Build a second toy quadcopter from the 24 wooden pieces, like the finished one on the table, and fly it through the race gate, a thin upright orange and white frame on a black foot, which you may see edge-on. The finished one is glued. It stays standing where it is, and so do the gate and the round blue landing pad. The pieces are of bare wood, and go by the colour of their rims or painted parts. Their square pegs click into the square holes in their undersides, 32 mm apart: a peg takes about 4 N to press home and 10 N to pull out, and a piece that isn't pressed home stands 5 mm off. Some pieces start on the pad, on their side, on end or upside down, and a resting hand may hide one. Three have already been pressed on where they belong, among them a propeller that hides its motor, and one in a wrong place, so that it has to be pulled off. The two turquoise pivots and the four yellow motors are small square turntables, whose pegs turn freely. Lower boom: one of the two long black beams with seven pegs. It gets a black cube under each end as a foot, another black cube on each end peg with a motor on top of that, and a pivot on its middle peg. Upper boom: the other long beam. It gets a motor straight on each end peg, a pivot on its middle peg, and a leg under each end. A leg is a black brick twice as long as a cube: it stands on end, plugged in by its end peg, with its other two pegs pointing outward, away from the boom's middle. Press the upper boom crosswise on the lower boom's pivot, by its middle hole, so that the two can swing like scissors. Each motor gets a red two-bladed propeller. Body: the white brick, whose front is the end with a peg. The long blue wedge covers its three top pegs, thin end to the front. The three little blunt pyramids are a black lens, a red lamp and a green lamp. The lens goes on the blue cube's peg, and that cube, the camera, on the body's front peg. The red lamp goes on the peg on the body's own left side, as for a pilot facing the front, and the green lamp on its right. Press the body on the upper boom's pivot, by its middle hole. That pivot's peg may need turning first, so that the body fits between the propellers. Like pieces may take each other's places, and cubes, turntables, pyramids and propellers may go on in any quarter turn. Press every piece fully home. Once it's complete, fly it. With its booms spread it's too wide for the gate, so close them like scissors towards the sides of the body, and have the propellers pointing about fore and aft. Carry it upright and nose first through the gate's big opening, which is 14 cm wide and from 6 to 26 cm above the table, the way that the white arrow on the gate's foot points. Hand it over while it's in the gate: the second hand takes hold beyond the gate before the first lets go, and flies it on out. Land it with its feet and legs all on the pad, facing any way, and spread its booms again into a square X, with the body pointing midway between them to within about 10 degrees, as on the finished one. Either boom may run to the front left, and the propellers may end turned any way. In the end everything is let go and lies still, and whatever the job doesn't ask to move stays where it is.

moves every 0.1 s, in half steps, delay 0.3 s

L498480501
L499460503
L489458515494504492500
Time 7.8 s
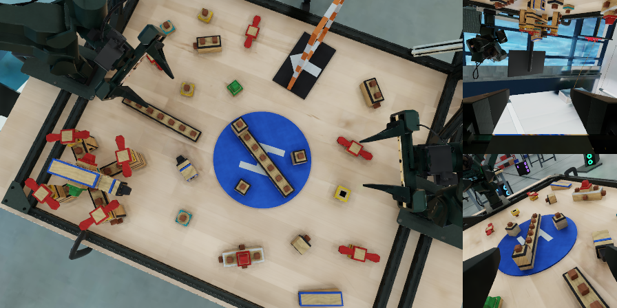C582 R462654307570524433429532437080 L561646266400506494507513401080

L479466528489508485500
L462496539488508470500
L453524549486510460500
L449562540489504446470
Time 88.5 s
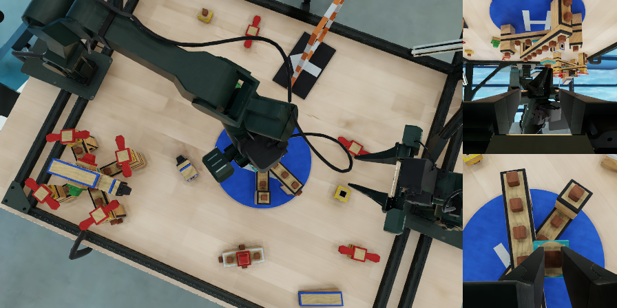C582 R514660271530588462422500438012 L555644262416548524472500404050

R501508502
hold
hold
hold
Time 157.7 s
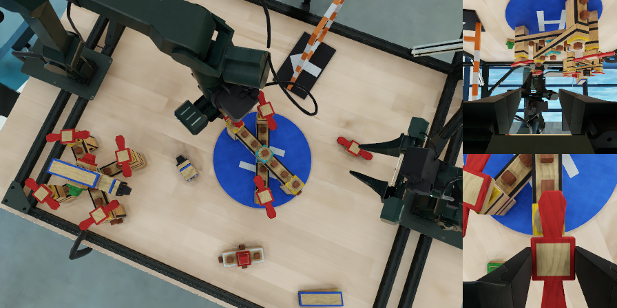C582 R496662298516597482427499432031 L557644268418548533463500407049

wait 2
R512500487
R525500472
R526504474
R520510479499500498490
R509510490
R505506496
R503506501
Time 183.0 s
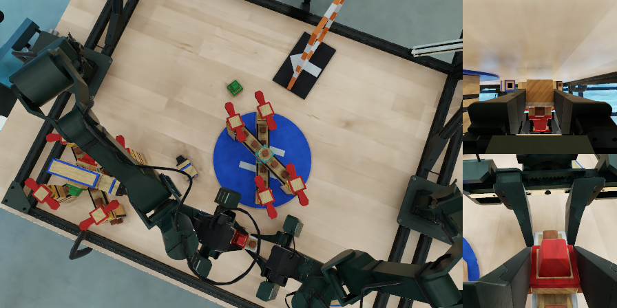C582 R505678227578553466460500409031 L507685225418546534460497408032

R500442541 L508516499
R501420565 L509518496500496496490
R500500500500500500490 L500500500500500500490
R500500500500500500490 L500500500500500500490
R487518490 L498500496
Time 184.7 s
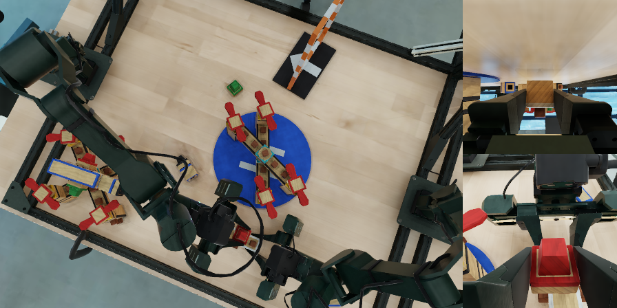C582 R506667231578551464459499409031 L507686225419547534461498408032

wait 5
R491482504
R481462508502502499490
R468428522517510489490
R458406535531518481490
R450390551547524472490 L497480499
R445384561555528466490 L497462499
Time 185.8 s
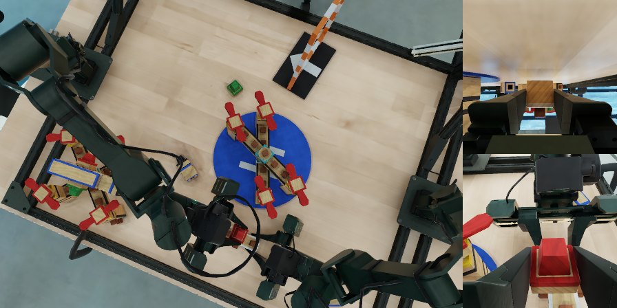C582 R503662232578551464458501409031 L507685225419547534461498408032

R438394571561530464490 L493424494
R434398577563532463490 L486398493
R436414580564530465490 L489374494
R438424581560526467490 L492366497
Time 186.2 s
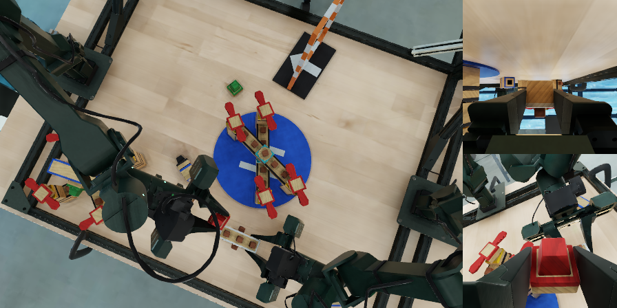C582 R493640242581546465446538425031 L507680225419547534461498408032

R453450565546520475490 L498374516493502503490
R465464547533514480490 L501388534487506505490
R484484524515506489490 L498420568478512509490
R495496509506502498490 L490442586469516515490
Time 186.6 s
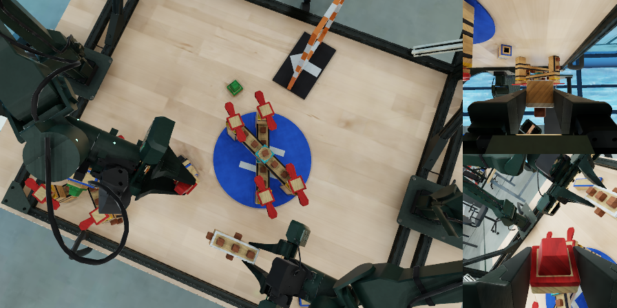C582 R483624255584541465446572456031 L505659224419547534461498408032

L483470613463520520490
L483488622460520525490
L490496623463520526490
L496490616466518529490
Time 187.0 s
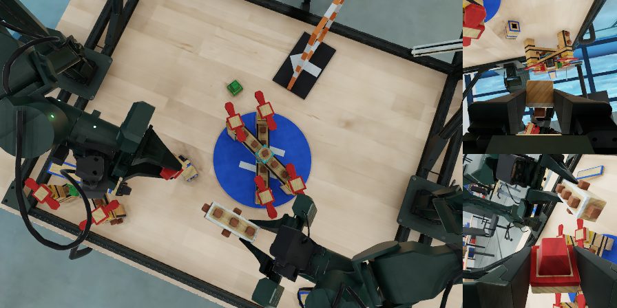C582 R478619261585539465451582471031 L503641236418547534454483413032

R518510501 L503492587477512522490
R533520502 L505494560485508515490
R558540509 L504498526492504507490
R573552514 L501498508
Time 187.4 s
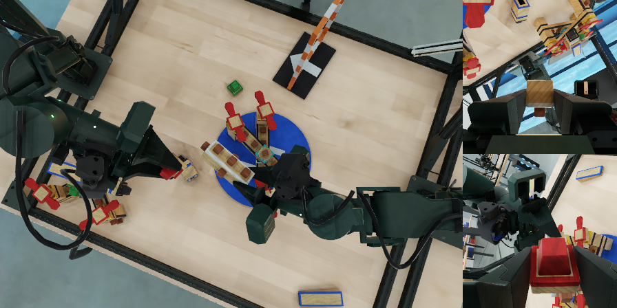C582 R478619261585539465450582470031 L501638262415540535448451430032

R566546518
R550534516502500499490
R523518508
R508508503
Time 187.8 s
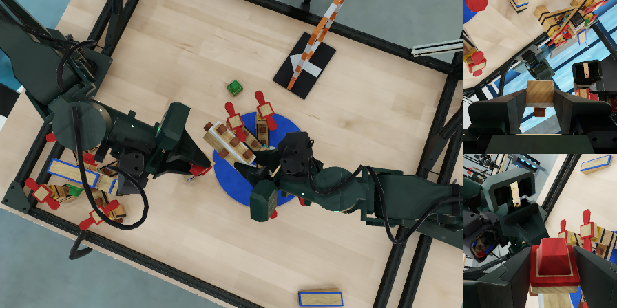C582 R490627263585539465450582470031 L502638268414537535449445434032

hold
hold
hold
hold
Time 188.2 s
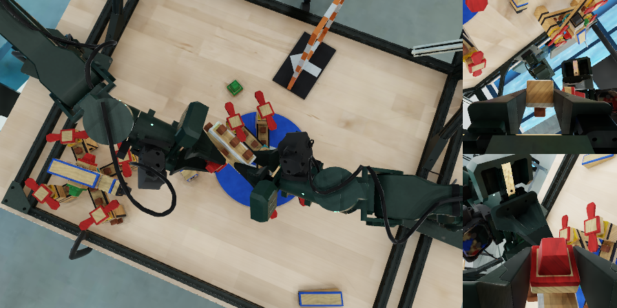C582 R494630264585539465451582471031 L502638268414537535449445434032

R501502502497498497490
R503506501496496495490
R503508503
R503506503
R503504503
R504504505
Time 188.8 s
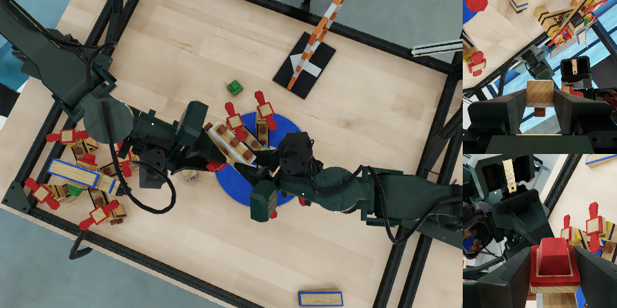C582 R495630265586537465452582469031 L502638268414537535449445434032

R504504505
R502504504
R500502504
hold
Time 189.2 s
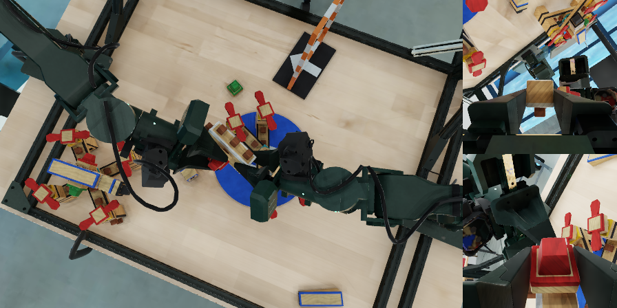C582 R495631266587537466453582469031 L502638268414537535449445434032

R499500503
R500504500
R502504499
R503502497
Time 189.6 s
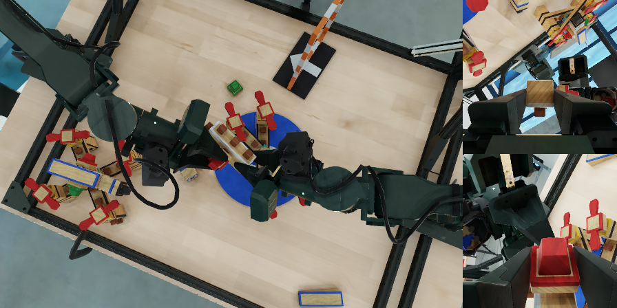C582 R495631266586537466452582469031 L502638268414537535449445434032

R504498498
R503498503
R504500505 L500498500
R502502506 L499498498
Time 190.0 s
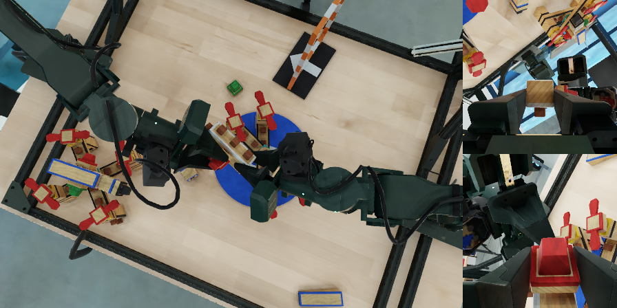C582 R496632266586537466452582469031 L502638268414538535449445434032

R502502506 L498496496
R502502506 L497494499499500503490
R502506506 L497494499
R504506505502498499490 L499496498
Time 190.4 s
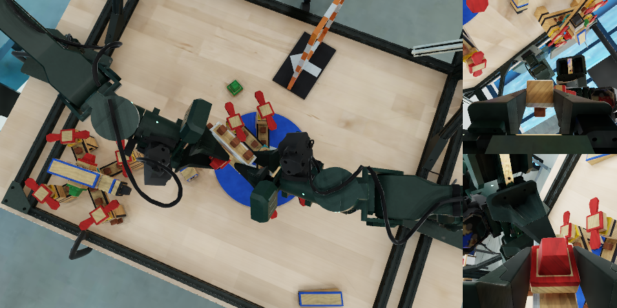C582 R496632266586537465452582469031 L502638268414538535449445434032

R505506507 L498494494501498502490
R505508507 L498494494
R506508508501496502490 L496494495501496502490
R506508510 L496492495
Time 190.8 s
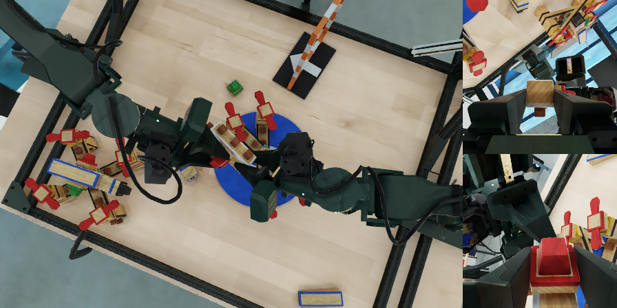C582 R496632267586536465453582469031 L502638268414538535449445434032

R504508509 L496492495500498504490
R506508510 L494488492
R506508510 L496490491
R504506509 L495488493
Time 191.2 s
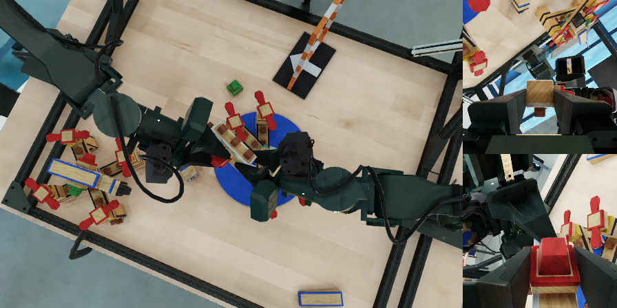C582 R496633267586537465452582468031 L502638268414538535448445434032

R503506507 L495490493
R504508509 L495490493
R502504504 L499494498
R499500498502500499490 L500498500500498500490
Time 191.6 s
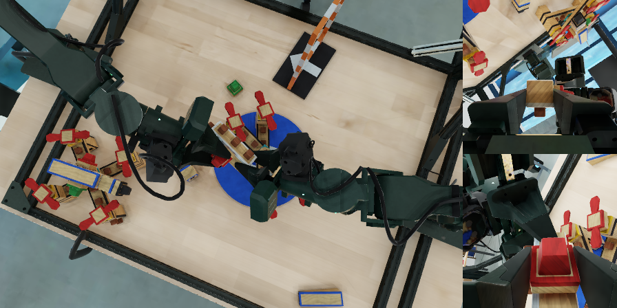C582 R497633267586536465452582468031 L502638268415538536448445434032

R501496497 L501500502499500498490
R499498498499500498490 L501500502
hold
hold
hold
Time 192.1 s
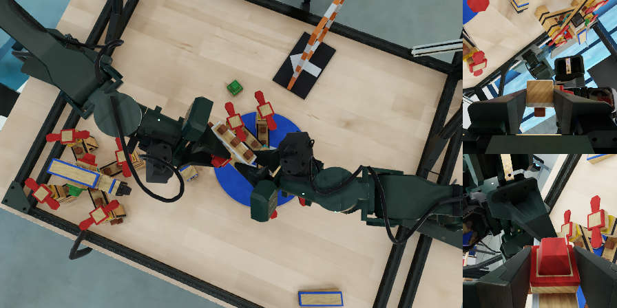C582 R497633267586537465453582469031 L502638268414537535449445434032

hold
R499500498
R497502499502500499490 L498500496
R500504500 L498498496
R502504504 L498496496
R502506506501498502490 L498494496501498502490
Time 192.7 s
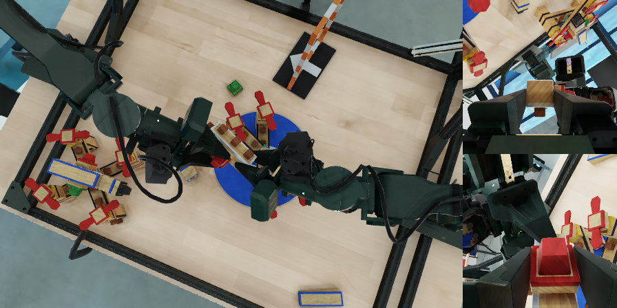C582 R496633267587536465453583468031 L502638268414538535449445434032

R505508507 L498494494
R505506507 L498496494499496503490
R503508507 L496492495
R504508509503496501490 L495492493
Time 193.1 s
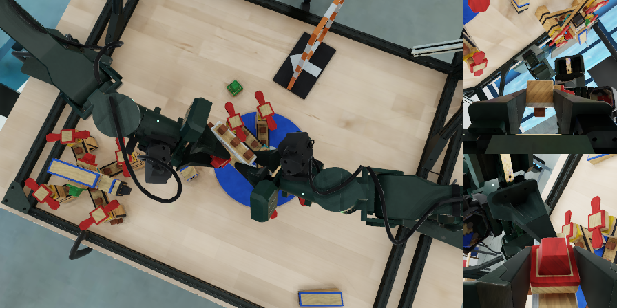C582 R496633267587536465453583469031 L502638268414538535449445434032

R504508509 L497490493
R504510509 L496488491500496504490
R505512513503496503490 L494490492
R505512513503496503490 L495488489
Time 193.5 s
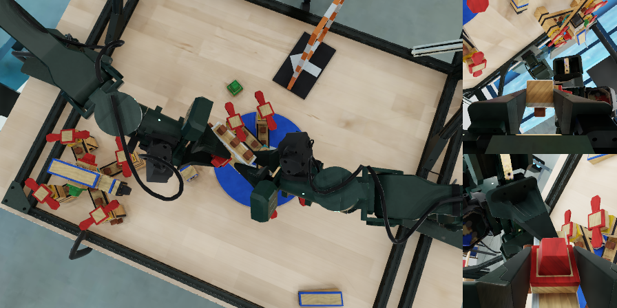C582 R497633267587536465453583469031 L502638268414538535449445434032

R507512512503496503490 L495486489500496504490
R505512511 L494486490500496504490
R505510511 L494486490500496504490
R504510509 L494488490500494504490
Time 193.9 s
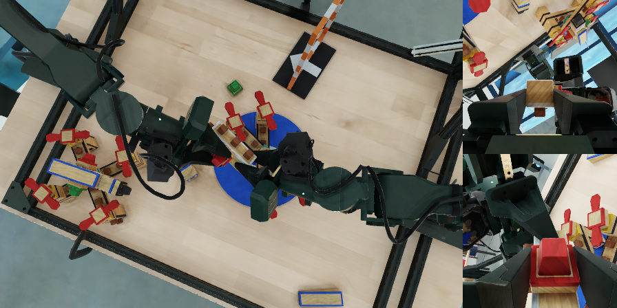C582 R497633268586536465453582469031 L502638268414538535449445434032

R504512509 L494488490500496504490
R502506504503498501490 L498494494501498502490
R499500498500500500490 L500498500500500500490
R498496496 L501500502500500500490
R498496494499502498490 L502502504500502500490
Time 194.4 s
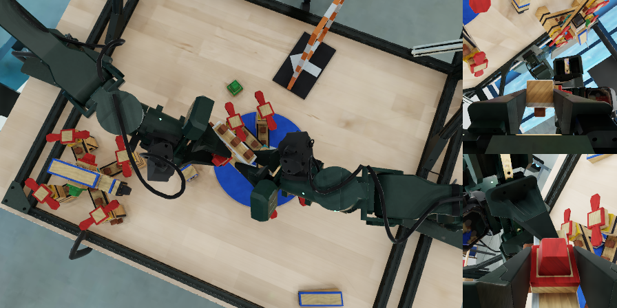C582 R497633268586536465453582469031 L502638268414538535449445434032

R500498496 L503504501
hold
hold
hold
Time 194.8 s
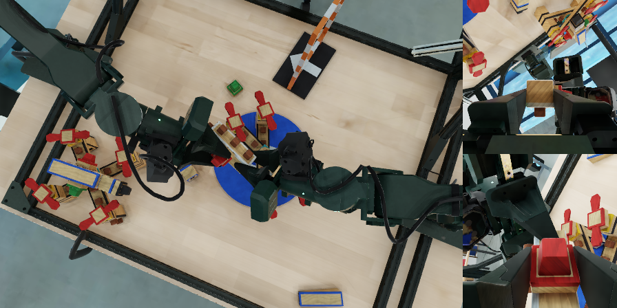C582 R497633267587536465453583469031 L502638268414537535449445434032

hold
R500500500500500500520
R500500500500500500520
R483494505500500500514
R468486511
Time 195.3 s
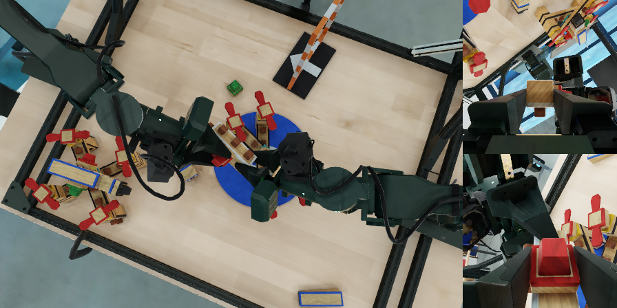C582 R497633267587536465453583469032 L502638268414537535449445434032

R446482533489498509500
R431482548476496514500
R420494563462492524500
R414502565454492530500
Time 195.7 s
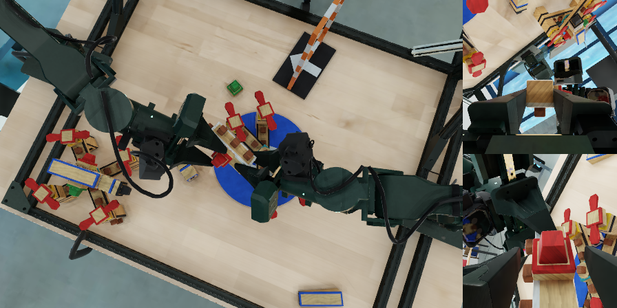C582 R493631269587536465453582468048 L502638268414537534450444434032

R414518570450488536500
R416528569448486536500
R423540575448480536500 L493508492495504493490
R431546580446474537500 L488510486491506489490
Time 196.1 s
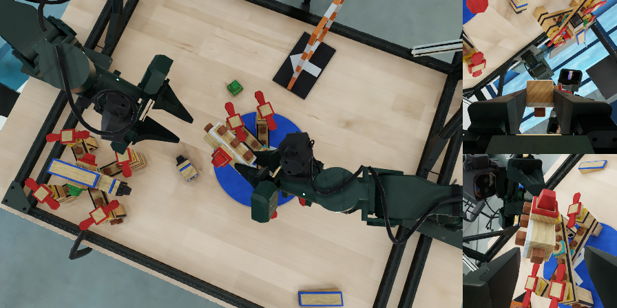C582 R477630282582540460443562445048 L502638268414537534450444434032

R452550584453466532500 L483516468486512477490
R468552586460460529500 L479524454485516469490
R481540564474468521500 L484522444487522464490
R488526544482476514500 L491518441491524463490
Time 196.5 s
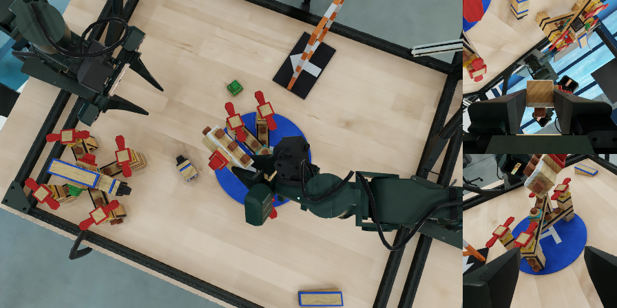C582 R463637298579545458444522420048 L500639265417543535444445438032

R495510519490488506500 L491524441500526463490
R499506507496496502500 L487530443509526464490
L476550452516526470490
L469570456520522470490
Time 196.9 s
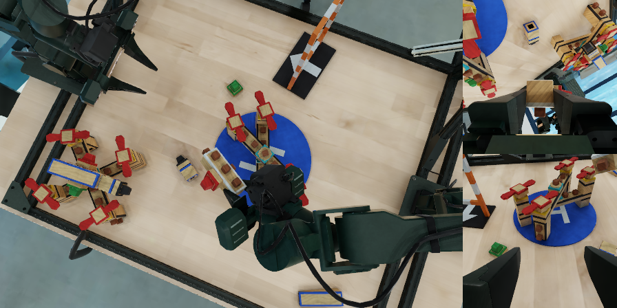C582 R459644310580549466461501408048 L497643254436564543424457451032

L461588464522518476490
L461598468524514479490
L467612472525512483490
L474620474524510484490
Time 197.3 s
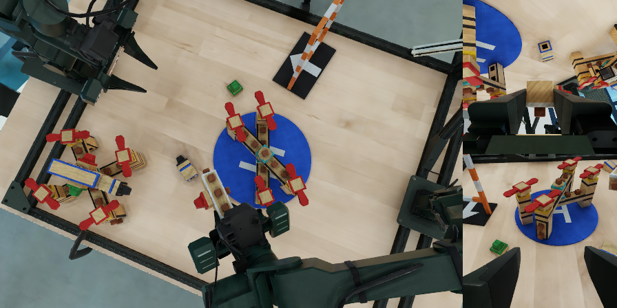C582 R459644310581549467462500408048 L492655245459569559410480461032

L484604483517506489490
L491586489512502493490
L497556497506500498490
L497536499
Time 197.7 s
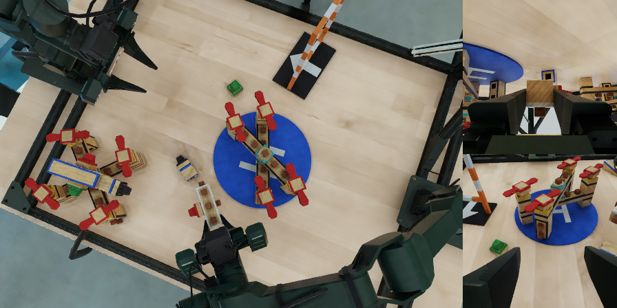C582 R459645310580549466462500408048 L486677239472563573406497466032

L500516500
L500506500
L502502499500500500519
L500502500500500500519
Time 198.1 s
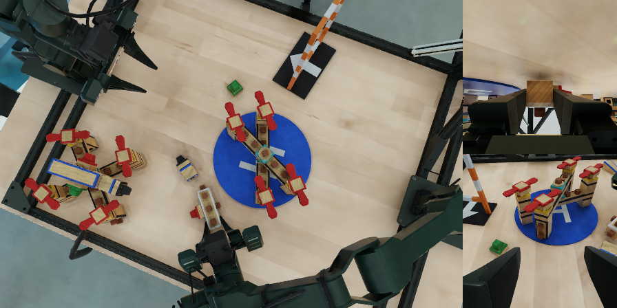C582 R459645310580549466461500408048 L485688238473560575406500466032

L505488487500500500515
L510470477
L523456452497488497500
L536450435496478495500
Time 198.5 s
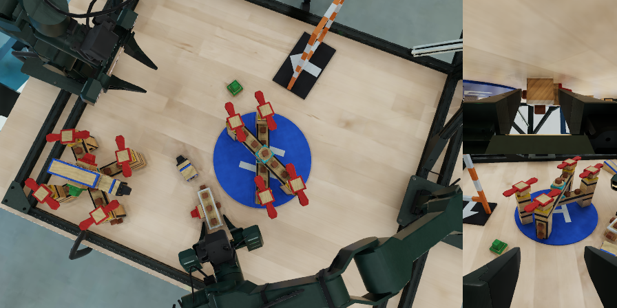C582 R459645310580549466461500408048 L486688238473560575406500466048

L550456432493470494500
L559464439493466492500
L568476449493464492500
L572480453493460494500
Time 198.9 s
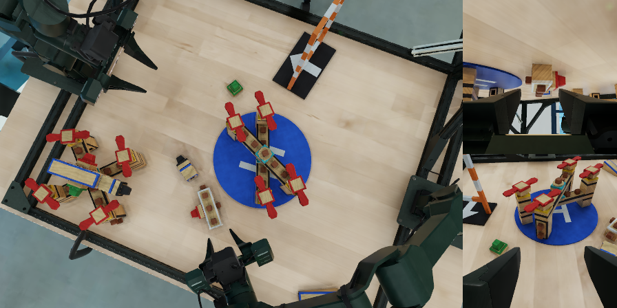C582 R459645310580549466461500408048 L491679228467562571409501458050

L579488461495460493500
L584492461496458495500
L592498456496454495500
L599502451496448495500
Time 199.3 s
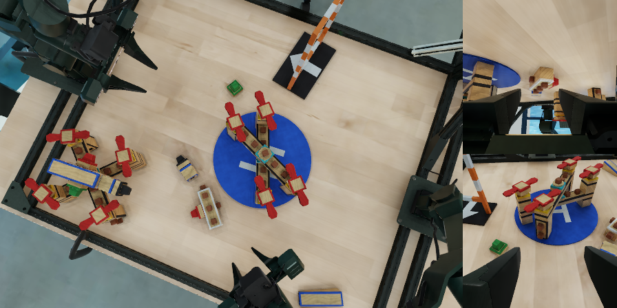C582 R459645310580549466461500408048 L505673218454567558423502436050

L608508441497440497500
L613510432497434497500
L614516430497428499500
L613522434498428501500
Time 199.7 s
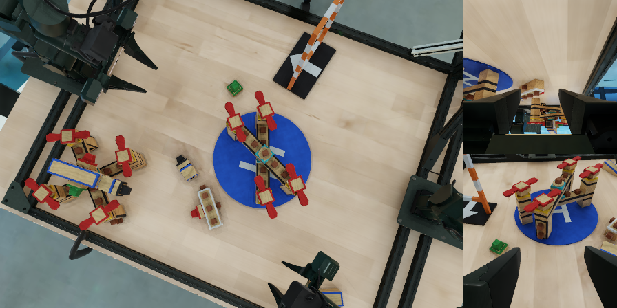C582 R459645310580549466461500408048 L524672209440570537449502414050

L590526450498442501500
L564528465498454501500
L524530484501476502500
L500530494503490501500
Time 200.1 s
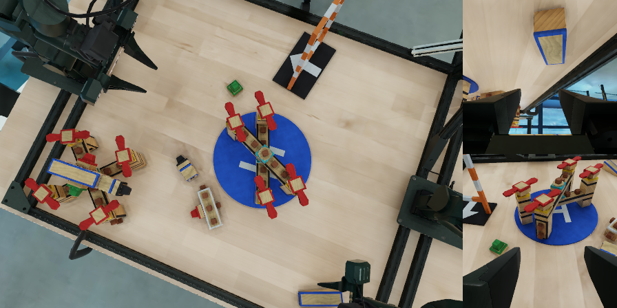C582 R459645310580549466461500408048 L546676196430571504494500400050

L491516499
L498508501
hold
hold
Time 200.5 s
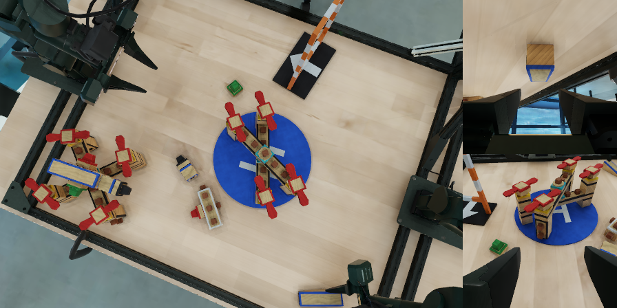C582 R459645310580549466461500408048 L551681192429571493510500400050

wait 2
L491516499
L478532498500502500500
L474538500500504500492
L478534498500504500492
L487518499500502500474
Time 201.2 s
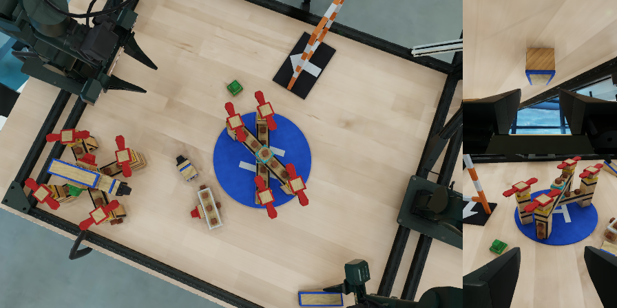C582 R459645310580549466461500408048 L549683192430571493510500400050

L496506500500500500478
L500500500500500500487
L500502500500500500490
L500500500500500500490
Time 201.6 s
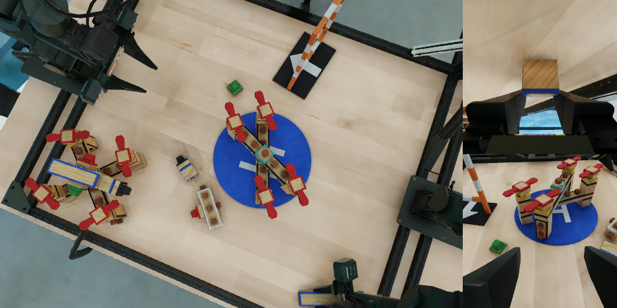C582 R459645310580549466461500408048 L546688192430571495507500400033

L500500500500500500490
L500484500
L498468501
L474456515499512498490
L452454530499524498490
L423456555497540499490
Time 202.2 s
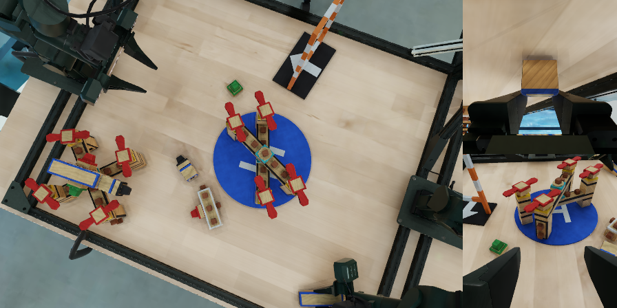C582 R459645310580549466461500408048 L546687192430571495508500400032

L407458575497550499490
L402460592499554498490
L407464601499554498490
L408466598497554499490
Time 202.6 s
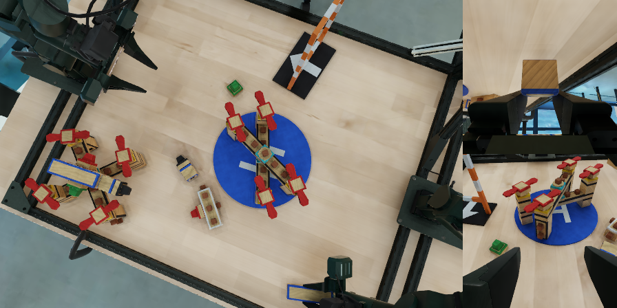C582 R459645310580549466461500408048 L534678200431572508488500401032

L408466596497556499490
L412470579499550498490
L414474565499546498490
L423484549500542500490
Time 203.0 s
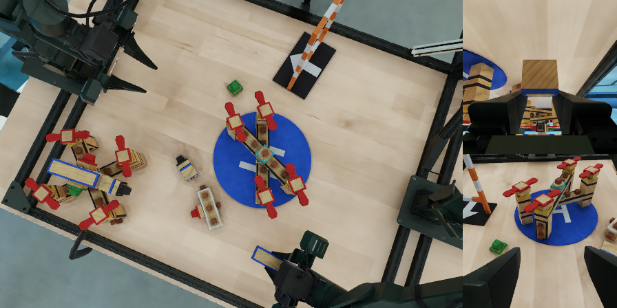C582 R459645310580549466461500408048 L515672219440573532452499412032

L428490540501538502490
L436496539501536502490
L441498541501536502490
L448502547503536501490
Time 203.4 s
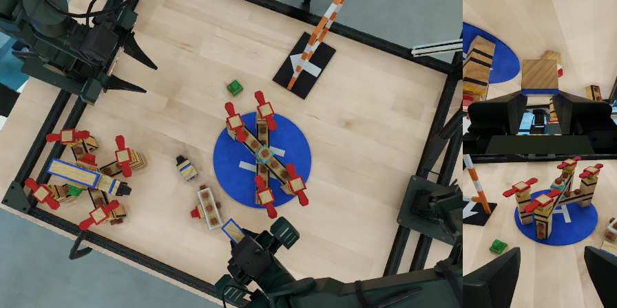C582 R459645310580549466461500408048 L498668231454574549427500432032

L454506551503536501490
L466516549503530501490
L474520541503526503490
L486528525503516503490
